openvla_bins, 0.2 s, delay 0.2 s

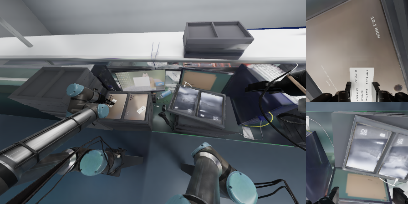R 457 -49 402, 13 5 99, -99 -7 14, 88. L -358 6 792, 25 23 94, -88 -36 32, 36. Camera 1033, -9 -53 -85

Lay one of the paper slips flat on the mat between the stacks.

128 128 128 128 128 128 255 153 127 116 131 125 125 0
